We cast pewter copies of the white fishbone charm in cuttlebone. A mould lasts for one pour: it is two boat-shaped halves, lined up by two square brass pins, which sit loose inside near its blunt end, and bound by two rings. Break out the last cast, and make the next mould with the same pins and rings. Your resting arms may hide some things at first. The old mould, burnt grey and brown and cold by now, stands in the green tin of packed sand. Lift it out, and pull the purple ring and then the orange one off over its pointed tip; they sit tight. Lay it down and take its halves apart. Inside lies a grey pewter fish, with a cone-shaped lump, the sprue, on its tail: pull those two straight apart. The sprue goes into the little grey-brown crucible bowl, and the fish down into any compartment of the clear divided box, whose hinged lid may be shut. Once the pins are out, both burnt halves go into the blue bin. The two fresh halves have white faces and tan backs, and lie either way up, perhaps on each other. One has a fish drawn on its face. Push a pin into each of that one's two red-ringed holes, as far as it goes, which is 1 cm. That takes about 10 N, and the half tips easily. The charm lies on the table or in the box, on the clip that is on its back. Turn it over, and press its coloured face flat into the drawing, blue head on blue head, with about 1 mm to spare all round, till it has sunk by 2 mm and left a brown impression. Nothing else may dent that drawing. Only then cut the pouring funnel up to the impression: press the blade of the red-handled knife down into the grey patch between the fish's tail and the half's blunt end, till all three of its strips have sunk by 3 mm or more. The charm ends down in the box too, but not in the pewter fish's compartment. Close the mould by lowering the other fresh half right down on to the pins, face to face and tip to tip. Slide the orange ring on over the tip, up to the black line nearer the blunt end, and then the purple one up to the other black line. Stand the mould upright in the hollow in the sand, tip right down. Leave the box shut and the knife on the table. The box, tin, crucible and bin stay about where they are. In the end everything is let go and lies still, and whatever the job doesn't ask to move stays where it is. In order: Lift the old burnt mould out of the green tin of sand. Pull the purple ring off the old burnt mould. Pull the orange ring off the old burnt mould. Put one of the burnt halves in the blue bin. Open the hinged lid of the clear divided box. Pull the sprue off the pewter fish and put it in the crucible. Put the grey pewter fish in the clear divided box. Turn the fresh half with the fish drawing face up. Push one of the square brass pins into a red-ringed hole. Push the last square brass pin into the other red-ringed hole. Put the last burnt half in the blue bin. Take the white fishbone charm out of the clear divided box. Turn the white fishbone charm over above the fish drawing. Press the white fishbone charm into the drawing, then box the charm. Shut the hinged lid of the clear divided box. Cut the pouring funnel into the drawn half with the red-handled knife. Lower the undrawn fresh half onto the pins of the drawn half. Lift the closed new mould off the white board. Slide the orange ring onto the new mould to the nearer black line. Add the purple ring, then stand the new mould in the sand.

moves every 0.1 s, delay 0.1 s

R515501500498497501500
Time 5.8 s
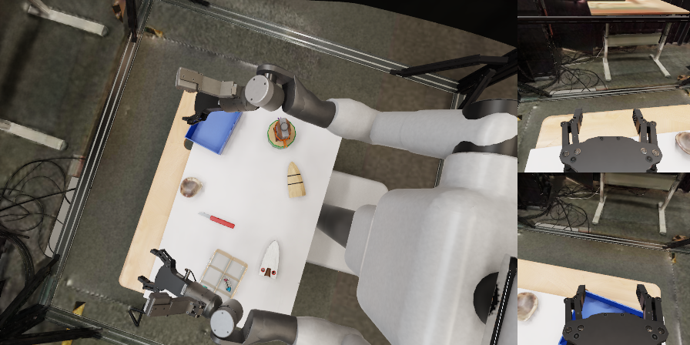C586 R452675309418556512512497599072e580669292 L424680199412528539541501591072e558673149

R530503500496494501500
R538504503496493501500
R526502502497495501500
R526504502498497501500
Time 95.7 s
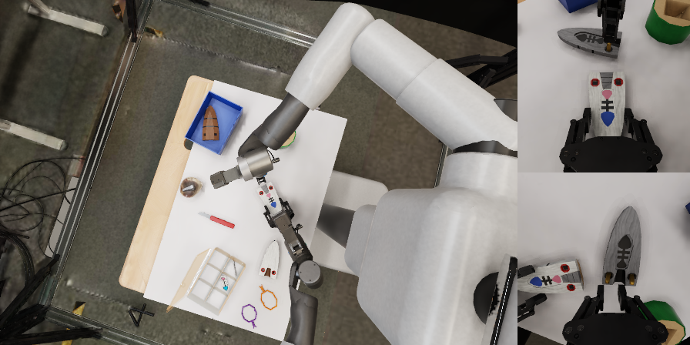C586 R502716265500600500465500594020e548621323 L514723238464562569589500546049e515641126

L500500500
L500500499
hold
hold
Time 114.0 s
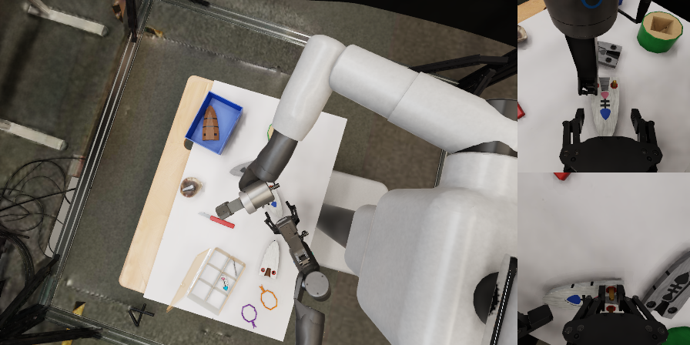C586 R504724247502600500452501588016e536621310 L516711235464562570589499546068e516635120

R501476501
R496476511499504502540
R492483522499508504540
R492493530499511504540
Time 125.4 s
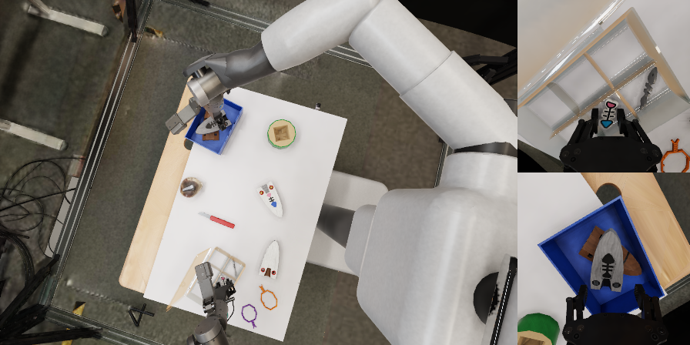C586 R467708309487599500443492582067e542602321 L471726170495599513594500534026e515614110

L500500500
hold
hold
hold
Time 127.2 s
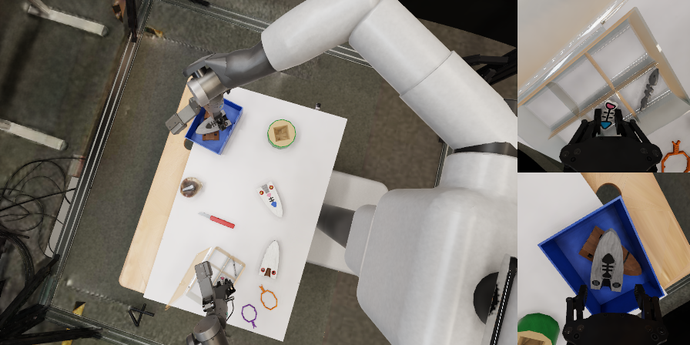C586 R467708309487599500443492582067e542602321 L471727170495599513594500534020e514614110

L501501500500500500482
L501501500500500500482
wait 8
L501494499
L501487498
L500477496
L499472493
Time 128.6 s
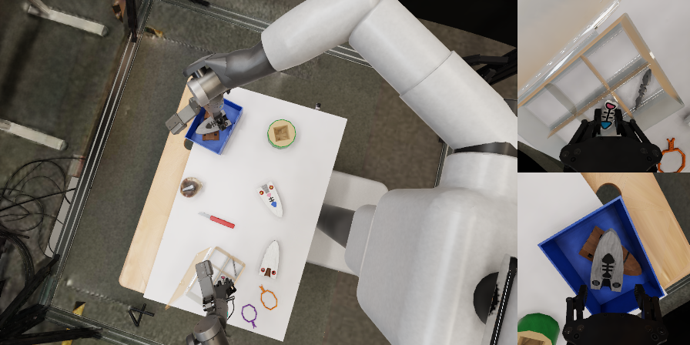C586 R467708309487599500443492582067e542602321 L472723171496599513594499533020e515612110

L500468504
L503468513500500501490
L506478525500502501490
L507489530500503501490
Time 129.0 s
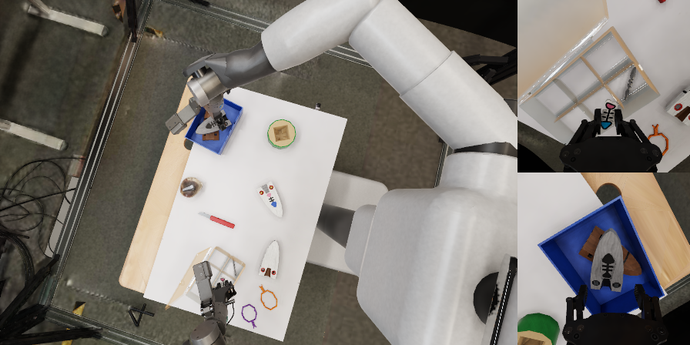C586 R467708309487599500443492582067e542602321 L474712175495599512594500533020e515610109

L510495536501504500490
L509497526
L508499525500503500490
L510500530500503501490
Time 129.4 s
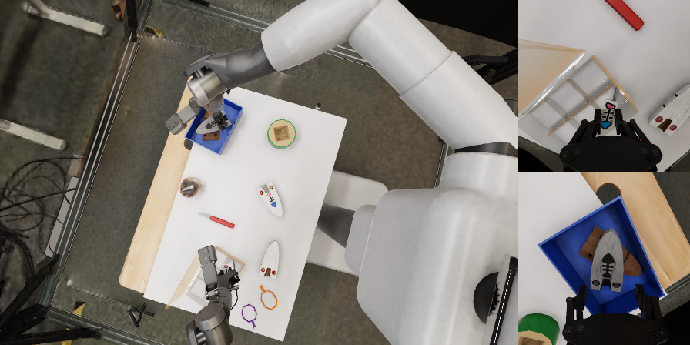C586 R467708309487599500443492582067e542602321 L477711186496599512596501529020e511612114

L512500538501504500490
L509500525e486499517
L508501525500503500490e485497519
L506503528499503502490
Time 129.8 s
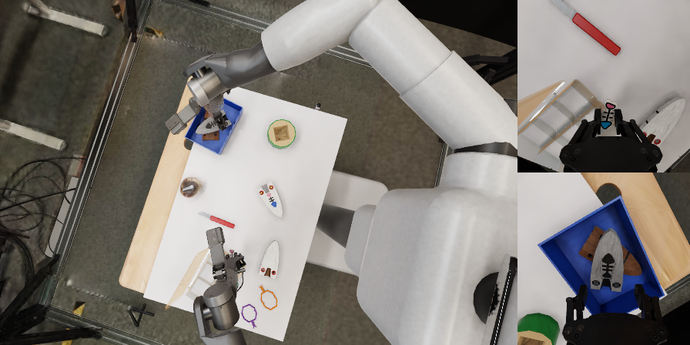C586 R467708309487599500443492582067e542602321 L481711198496599513597501526020e506614121

L511504536500504501490
L509504524
L508505524500502500490e487497523
L508508529500502500490e485496530
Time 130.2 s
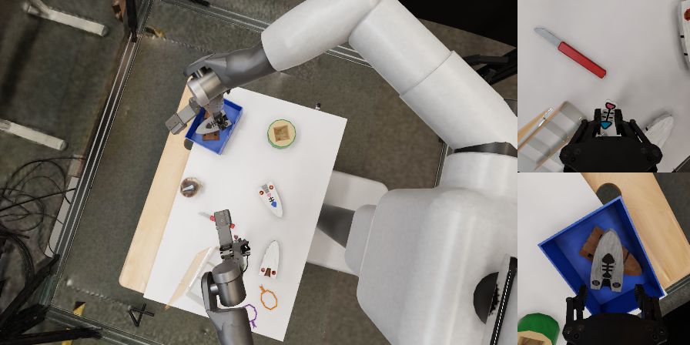C586 R467708309487599500443492582067e542602321 L485713210496599513597501523020e501616130

L509508535500504501490
L506506522
L508507523500503500490
L507509525e491498529
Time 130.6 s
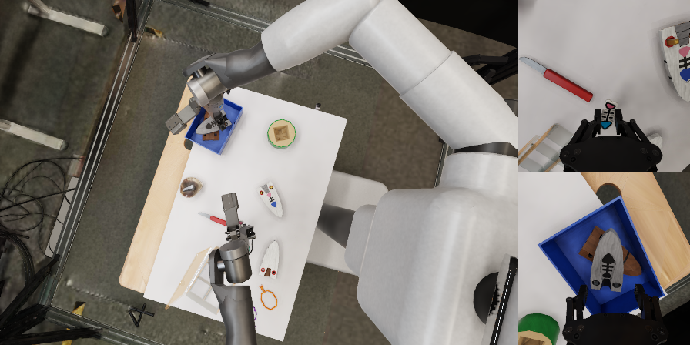C586 R467708309487599500443492582067e542602321 L487716220495599513598502518020e497617140

L509509527500503500490e491495532
L503507519499503501490
L503505514
L503507508
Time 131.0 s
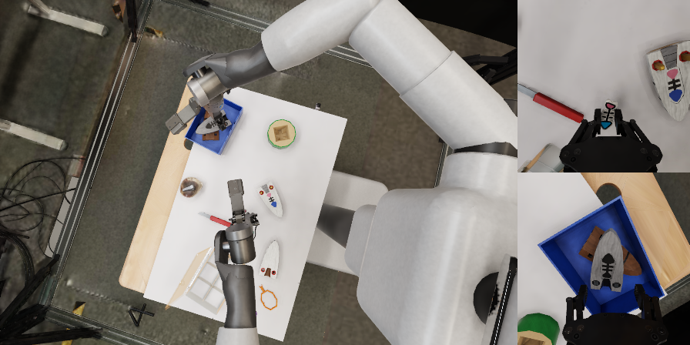C586 R467708309487599500443492582067e542602321 L490719229496599513599502515019e495616149

L502509505e497494512
L501510503e496492512
L499507501
L500507501
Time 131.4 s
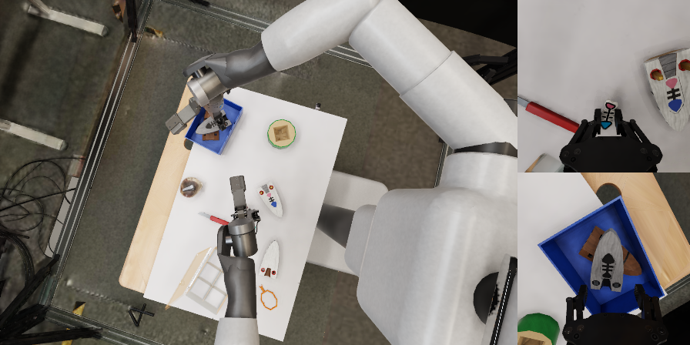C586 R467708309487599500443492582067e542602321 L491723231496599513599502515019e494616153

L501507503
L501508503500501500490
L501506502e498496508
L501503500e498494506
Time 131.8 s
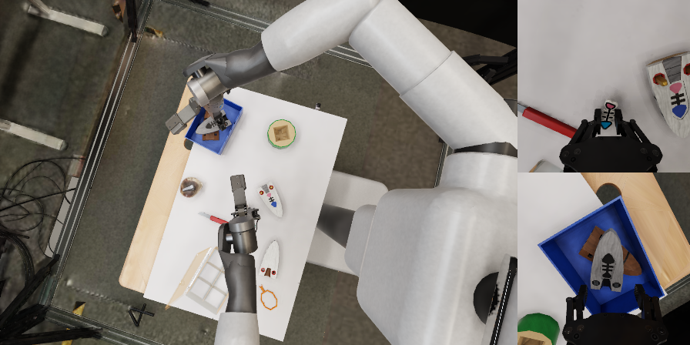C586 R467708309487599500443492582067e542602321 L491726232496599513599502515019e494617155

hold
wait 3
L500500501
L500502501
L500503500
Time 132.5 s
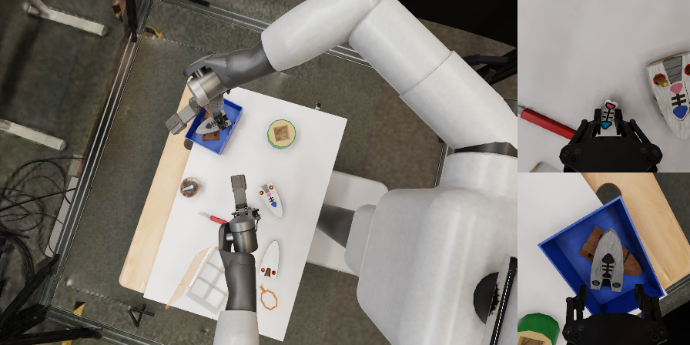C586 R467708309487599500443492582067e542602321 L491726232496599513599502515020e494616156

L501504500
L501504500
L500504500
L500504499
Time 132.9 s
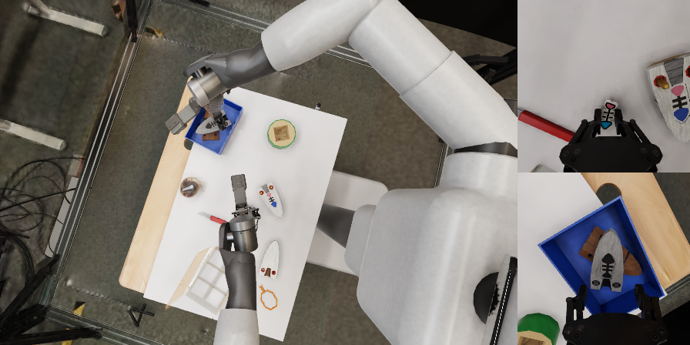C586 R467708309487599500443492582067e542602321 L491727232496599513599502515020e494616157

L500504499e499497503
L501504500e499497504
L500500500
L500500500
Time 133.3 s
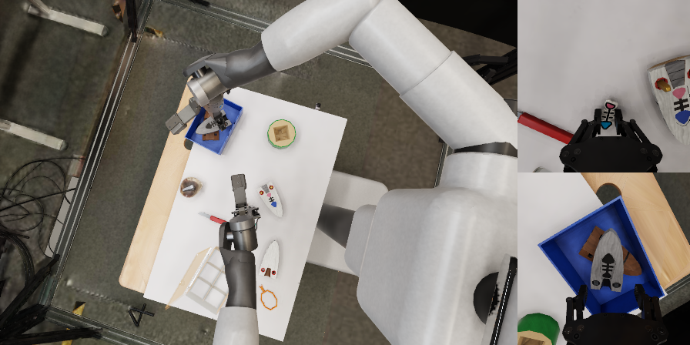C586 R467708309487599500443492582067e542602321 L491727232496599514599502514019e494615158

hold
hold
L500500499500500500514
L500500499500500500514
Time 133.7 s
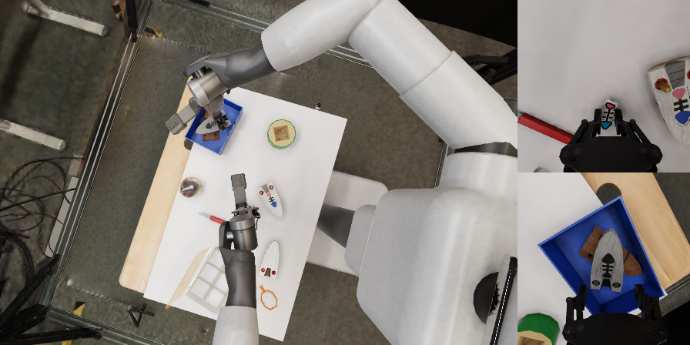C586 R467708309487599500443492582067e542602321 L491727233496599514599502514020e494615158

L500501499500500500512
hold
hold
hold
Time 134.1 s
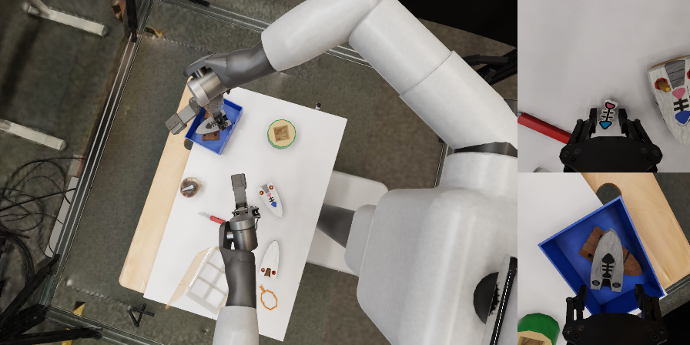C586 R467708309487599500443492582067e542601321 L491728232496599514599502514032e494615158

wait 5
R504500486500496499467 L500488499
R509500472499491499467 L500475499
R510499466498489499477 L497470499
R510499466498489499495 L496478492504504503483
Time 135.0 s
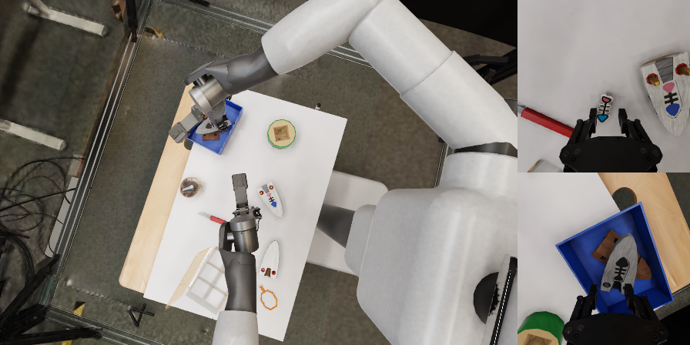C586 R469708301488599498436494576035e542601321 L492721232496599513599502514032e493612155

R510500465499488499500 L498486484507507505483
R510500464499489499500 L501491478506507505488
R510500465498489500500 L502493478507508505500
R510500465498488500500 L502494479507508505500
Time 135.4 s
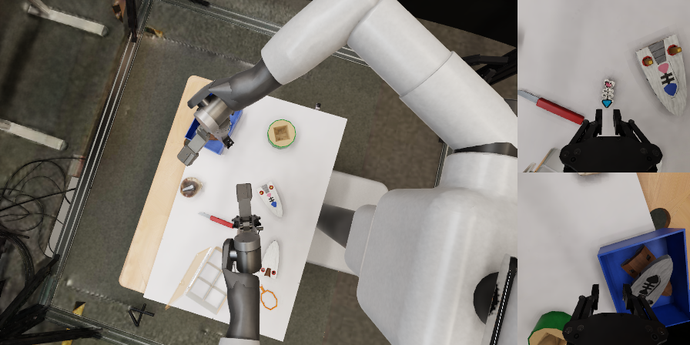C586 R473709287490599494425496566034e540599319 L492716227491596525600509502016e495607144

R510499466499489499500 L501496477506507504500
R510501465499489499500 L501495479507508504500
R511502465498489500500 L501495477507508505500
R511503466498489500500 L502496478506507504500e517500463
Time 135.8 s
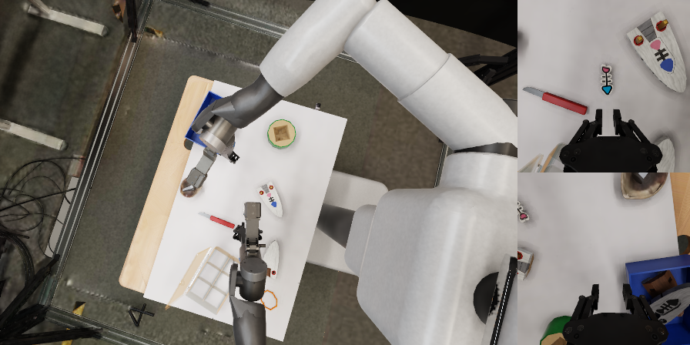C586 R477709275492599491417498556034e538599317 L492714220488593535598515492016e498604133

R511504466498489500500 L502496478507507504500e521503462
R511506463498488500500 L501495479508507504500
R511506465498489500500 L502497478506506504500
R511507465498489500500e493512490 L500496479507506505500e527505465
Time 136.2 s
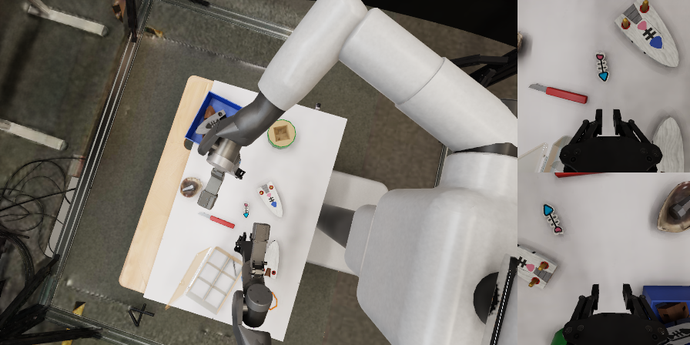C586 R481710260493599487409499541034e535600313 L493713212487587547595524481016e507603118

R511508465498489500500e493513490 L501495478507507505500e533508463
R513509465497490499500 L502496478507506504500
R512509465497489500500 L501496480507507504500
R511509466498489500500 L501497478507507504500
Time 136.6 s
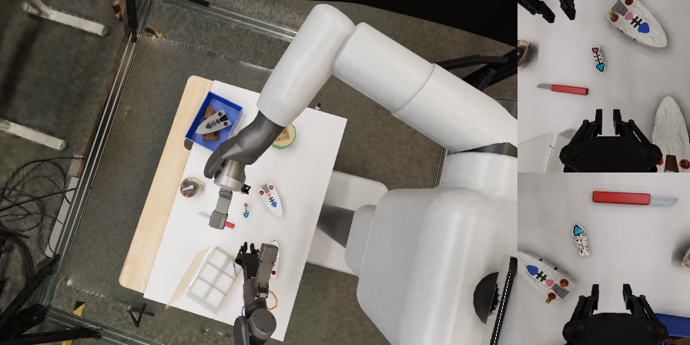C586 R485713247495598483404499527034e532604308 L495710205488581558590533472016e517605107

R511508468498490500500 L498497479506506505500e531507477
R507506481499494500500 L498498485503503503500e524509483
R505505486499496500500 L498498488503501502500
R505505486499495500500 L499497490504503502500
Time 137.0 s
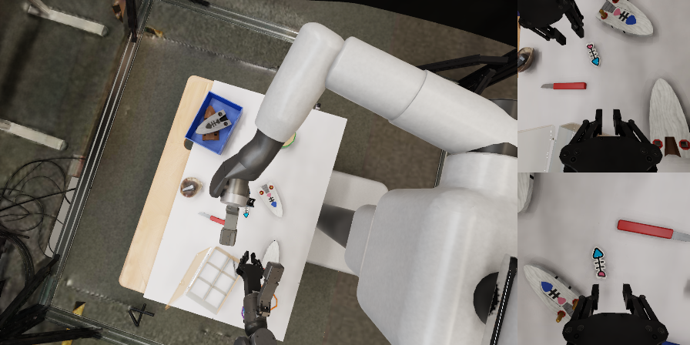C586 R488716238496598481402500517034e529606303 L495709199489576564586540467016e525606100

R505505484499495500500 L498499488503502502500
R504504488500496500500 L498500490502502502500
R504504490500496500500 L498499492502501502500
R503503492499497500500e499507497 L498499493502501501500e510503495
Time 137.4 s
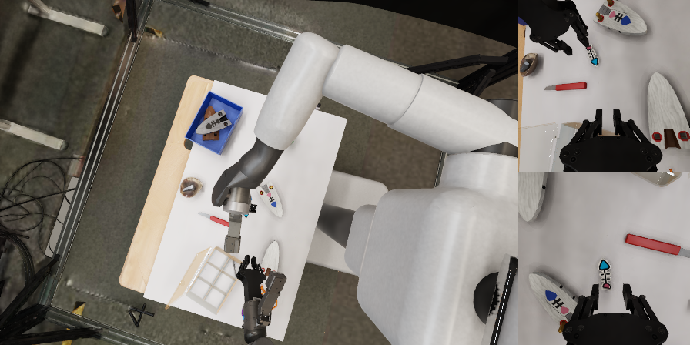C586 R490717232497598480401500511034e528607301 L495709196490573568583544465016e529606098

R503503493499498500500e500508498 L498500493502501501500
R502502493499498500500 L498500493
R502502493 L498499493501500501500
R502502493500498500500 L498498495501501502500
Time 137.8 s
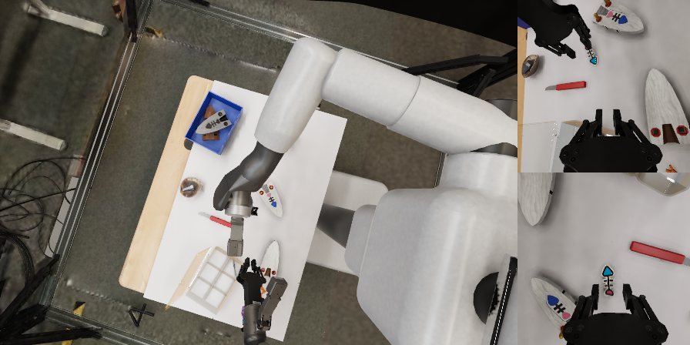C586 R491718230498598479400500508034e528608300 L495708194491571569582545464016e531606097

R501502495 L497500496
R500501498 L497500497
L498500498
L498500498
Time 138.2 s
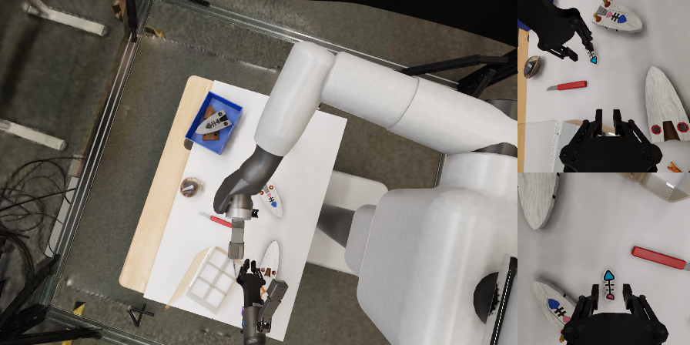C586 R491718229498598479400500508034e527609299 L495708194491571570581546463016e531606097

L498500498
L498500498
L499500499
hold
hold
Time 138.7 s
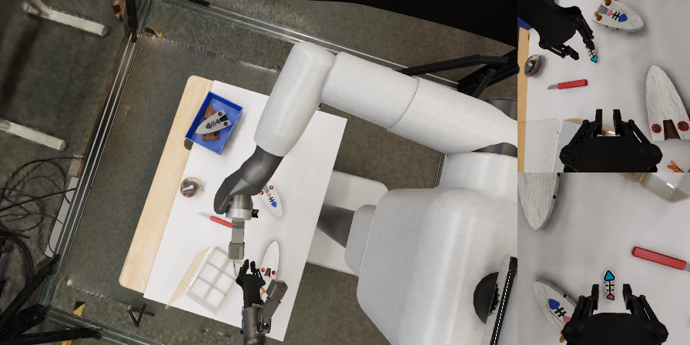C586 R491718229498598479400500507034e527609298 L495708193490571570581546464016e531606097

hold
R500508500
R500515500500499500500
R501516500
R501513501
R500510500
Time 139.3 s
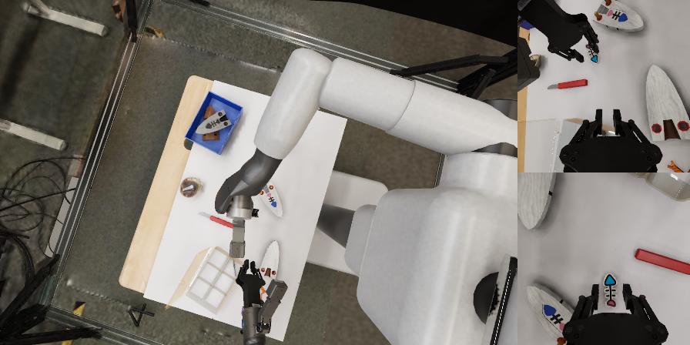C586 R491723228498598479400500506034e527612297 L495708193490571570581546464016e532606097

R500506500
R500505500e502508502
R500506500e503509502
R500508500
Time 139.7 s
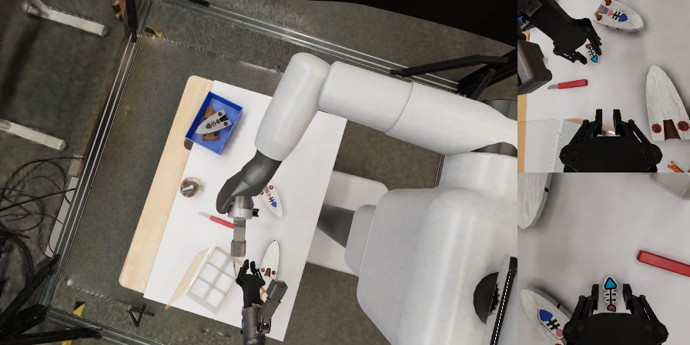C586 R491726228498598479400500506034e527614297 L495708193490571570581546464016e532606097

R499507501
R500505500
R500502500500499500466
R500500500500499500466
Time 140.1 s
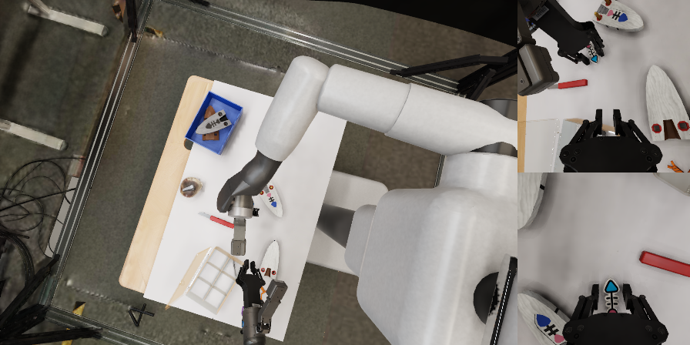C586 R491728228499598479400500506022e528616296 L495708193490571570581546464016e532606097

R499500500500500500478
R499500500500500500480
R499500501500500500480
R500500500500500500480
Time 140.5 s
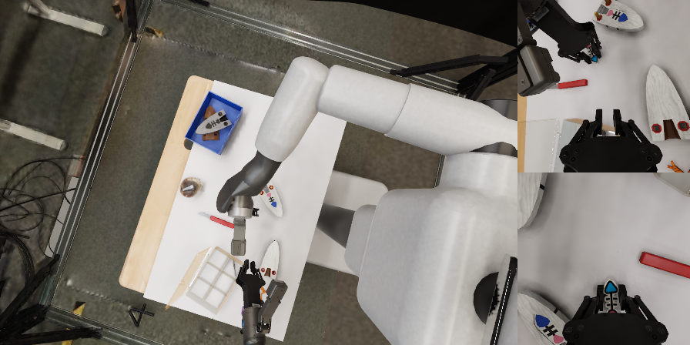C586 R491728228499598479400500506021e528615297 L495708193490571570581546464016e532606097

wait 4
R500486500
R500473500
R501467500497498506490
R504470501494495510490
R510477503492493513490
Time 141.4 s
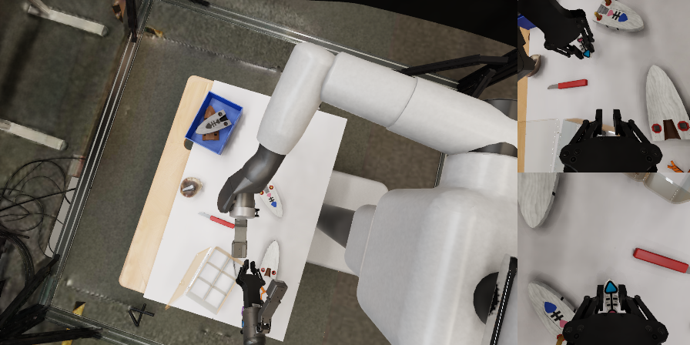C586 R492718229493597476400493503021e530611304 L495708193490571570581546464016e532606097

R509481502491492515490e522497537
R513485502491492515490
R513485501491492515490
R514486502491492514490 L503494508505506503500
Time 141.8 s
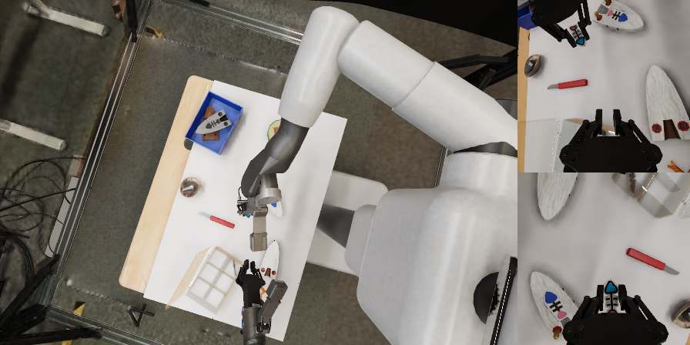C586 R495711230475589462405470494021e539609317 L495708193490571570581546464016e531606097

R513486504491492515490 L506488517509512506500
R512485504492492515490 L507487520510514507500
R513486504492492514490 L508486523510516507500
R511485504491493515490 L508486523510516507500
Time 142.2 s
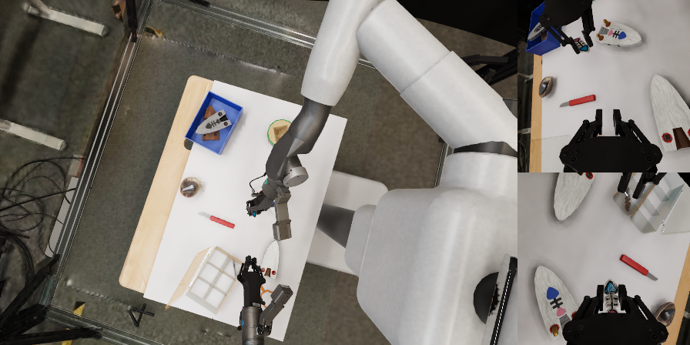C586 R499705231461576448415449488021e549608327 L497703199497560580569559458016e529607098

R512486505491493515490e531507521 L507486524510516508500
R513487504492493515490e532509520 L508486524510516508500
R513487504491493514490 L508486524510516507500
R513487504491493514490 L508486524510516507500
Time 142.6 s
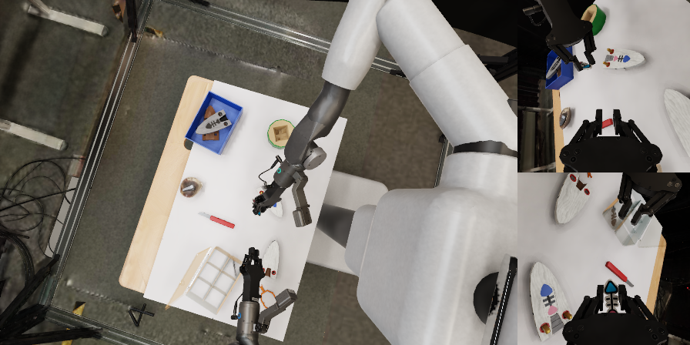C586 R503698233452559435431429487021e560610334 L500697207509548587552572454016e524609102

R511488506492493514490 L508486524510516508500e485511513
R512488505492493514490e530512510 L508486524510515507500e485512513
R510488506492493515490e530515509 L508485524511515507500
R509487506491494515490 L509485524511516508500
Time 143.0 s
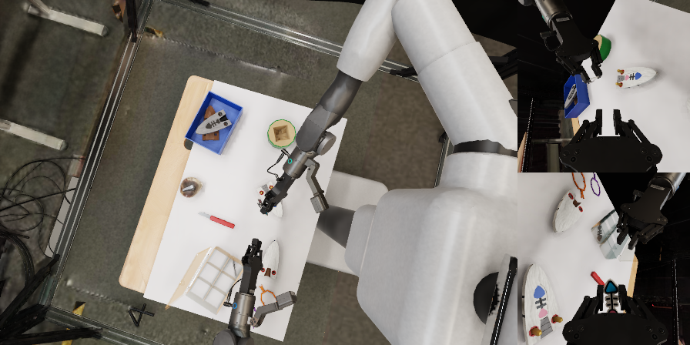C586 R508692234450539423450414489021e569612338 L502691215523537590534583457016e518613107

R508487506492493515490 L509485524510516507500
R510488507492493515490 L509485524510516507500
R510489507492493515490e512511501 L508485525510516508500
R511490506492493514490e511513500 L508486525511515507500
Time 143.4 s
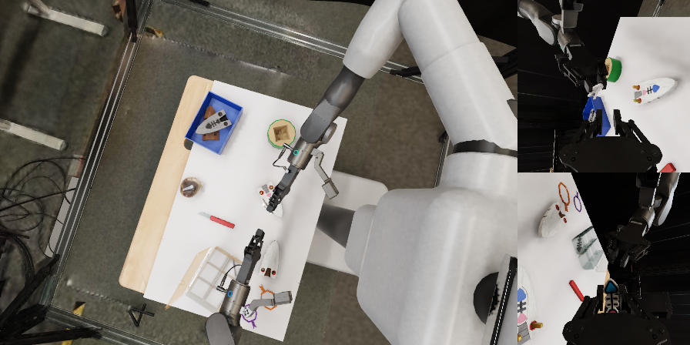C586 R511686235452520415470405495021e574615339 L505686222537529588518591463016e513616113

R508488506492494515490 L509485524511515507500
R509487506492493515490 L509486524510516507500
R510487505492492515490 L509484525511516508500
R509488505492493515490 L508484525511516508500
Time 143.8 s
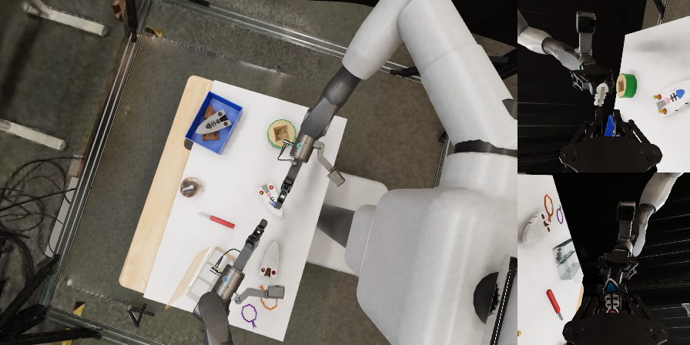C586 R516680237461496408494400506021e575620338 L508680231555520581499597477016e506620123

R509488505492493515490 L509484524510516507500
R505494503496496509490 L506490517506509504500e487497523
L503495509503503501500e493495511
L503501502
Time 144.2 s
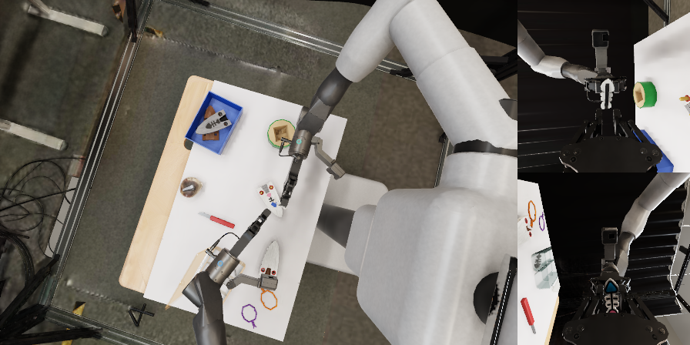C586 R519677238468485407506401513021e573622337 L510676236563517575491599486016e502621131

L503500504
L503499504
L504499504
L503499502
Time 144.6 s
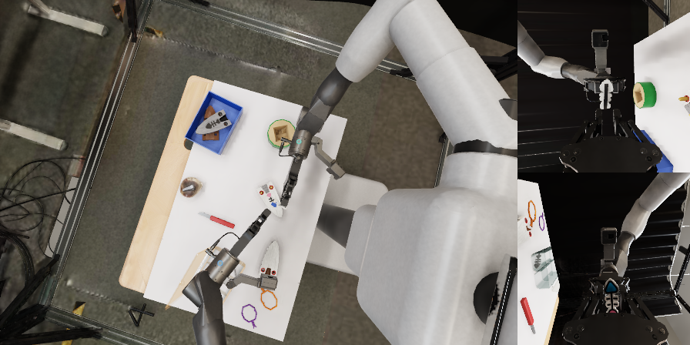C586 R519677238468485407507401513021e573622337 L510676236564517575491599486016e501620131

L502499502
hold
hold
hold
